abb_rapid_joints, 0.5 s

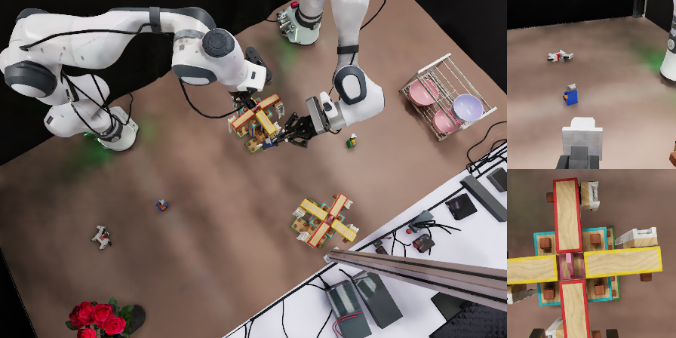R joints 21 1 34 -102 5 111 -37, 330 -19 422, 1 18 -98, 100 1 1, 39. L joints -37 18 9 -104 -77 109 118, 486 24 350, -28 -87 -41, -95 31 -1, 13. Camera 724 -233 1329, -19 12 -97, 53 85 0
T_ROB_R: MoveAbsJ [20.9,0.9,33.8,-101.7,5.2,110.6,-36.7], vmax, fine, tool0;
T_ROB_R: g_MoveTo 38.7;
T_ROB_L: MoveAbsJ [-36.9,18.4,8.8,-104.0,-76.6,109.2,118.0], vmax, fine, tool0;
T_ROB_L: g_MoveTo 12.6;

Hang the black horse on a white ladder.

T_ROB_R: MoveAbsJ [28.6,15.3,35.0,-92.0,-8.7,104.5,-28.2], vmax, fine, tool0;
T_ROB_R: g_MoveTo 39.0;
T_ROB_L: MoveAbsJ [-33.4,31.4,6.8,-99.7,-81.8,103.7,130.9], vmax, fine, tool0;
T_ROB_L: g_MoveTo 0.0;
